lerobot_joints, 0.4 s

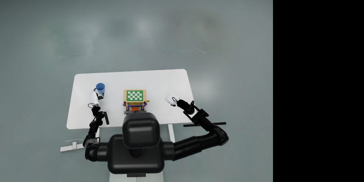R joints 77 -74 -1 105 -115 16 10, 387 -286 170, -10 14 -98, 81 58 0, 8, tips -44 127 181, -48 160 201, -49 123 148, -68 130 138, -88 137 128. L joints -20 7 -70 -58 106 32 13, 550 328 93, 83 -48 -29, 56 76 33, 64, tips 35 98 188, 37 194 198, 43 125 148, 65 130 140, 85 134 133. Camera -90 -7 1309, 47 0 -88, -1 -100 0
{"right_j1.pos": 76.5, "right_j2.pos": -74.2, "right_j3.pos": -0.5, "right_j4.pos": 105.1, "right_j5.pos": -115.1, "right_j6.pos": 15.7, "right_j7.pos": 10.0, "right_grip.pos": 8, "right_thumb_x.pos": -44.4, "right_thumb_y.pos": 127.1, "right_thumb_z.pos": 181.3, "right_index_x.pos": -48.4, "right_index_y.pos": 160.0, "right_index_z.pos": 200.9, "right_middle_x.pos": -49.2, "right_middle_y.pos": 123.4, "right_middle_z.pos": 148.5, "right_ring_x.pos": -68.3, "right_ring_y.pos": 130.0, "right_ring_z.pos": 137.7, "right_little_x.pos": -87.5, "right_little_y.pos": 136.8, "right_little_z.pos": 127.8, "left_j1.pos": -19.8, "left_j2.pos": 7.4, "left_j3.pos": -70.5, "left_j4.pos": -57.9, "left_j5.pos": 105.6, "left_j6.pos": 31.9, "left_j7.pos": 13.2, "left_grip.pos": 67, "left_thumb_x.pos": 34.9, "left_thumb_y.pos": 97.5, "left_thumb_z.pos": 188.5, "left_index_x.pos": 36.7, "left_index_y.pos": 193.8, "left_index_z.pos": 198.5, "left_middle_x.pos": 43.3, "left_middle_y.pos": 125.0, "left_middle_z.pos": 147.7, "left_ring_x.pos": 64.6, "left_ring_y.pos": 130.2, "left_ring_z.pos": 140.5, "left_little_x.pos": 85.4, "left_little_y.pos": 134.2, "left_little_z.pos": 133.0}

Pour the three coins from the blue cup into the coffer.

{"right_j1.pos": 76.5, "right_j2.pos": -74.2, "right_j3.pos": -0.5, "right_j4.pos": 105.1, "right_j5.pos": -115.1, "right_j6.pos": 15.7, "right_j7.pos": 10.0, "right_grip.pos": 6, "right_thumb_x.pos": -44.4, "right_thumb_y.pos": 126.8, "right_thumb_z.pos": 181.5, "right_index_x.pos": -48.3, "right_index_y.pos": 160.7, "right_index_z.pos": 201.1, "right_middle_x.pos": -49.2, "right_middle_y.pos": 123.4, "right_middle_z.pos": 148.5, "right_ring_x.pos": -68.3, "right_ring_y.pos": 130.0, "right_ring_z.pos": 137.7, "right_little_x.pos": -87.5, "right_little_y.pos": 136.8, "right_little_z.pos": 127.8, "left_j1.pos": -16.6, "left_j2.pos": 14.7, "left_j3.pos": -67.8, "left_j4.pos": -71.0, "left_j5.pos": 113.7, "left_j6.pos": 22.2, "left_j7.pos": 14.3, "left_grip.pos": 20, "left_thumb_x.pos": 34.9, "left_thumb_y.pos": 97.5, "left_thumb_z.pos": 188.5, "left_index_x.pos": 36.7, "left_index_y.pos": 193.8, "left_index_z.pos": 198.5, "left_middle_x.pos": 43.3, "left_middle_y.pos": 125.0, "left_middle_z.pos": 147.6, "left_ring_x.pos": 64.6, "left_ring_y.pos": 130.2, "left_ring_z.pos": 140.5, "left_little_x.pos": 85.4, "left_little_y.pos": 134.2, "left_little_z.pos": 133.0}
